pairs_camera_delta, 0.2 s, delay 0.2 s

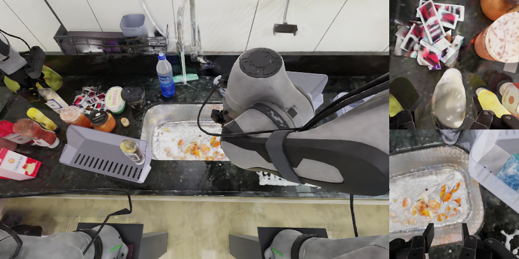R 123 -15 635, 5 28 96, 98 17 -10, 44. L -602 -142 730, 2 48 88, 19 86 -47, 69. Camera 863, -1 -47 -88

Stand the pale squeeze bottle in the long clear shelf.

R: position x=+0 y=+0 z=+0 grip=+1 | L: position x=+3 y=+2 z=-1 rotation rx=+0.1 ry=-0.3 rz=-0.5 grip=-1
